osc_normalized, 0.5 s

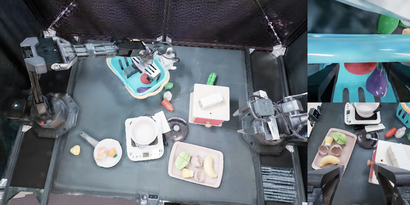R -37 -263 242, -11 64 -76, 99 16 0, 48. L 209 74 49, 1 -12 -99, -67 -74 8, 64. Camera -234 21 923, 34 1 -94, 7 -100 2

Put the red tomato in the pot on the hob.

[0.000, 0.000, 0.000, 0.000, 0.000, 0.000, -0.51, 0.001, -0.008, -0.080, 0.000, 0.000, 0.000, -1.00]
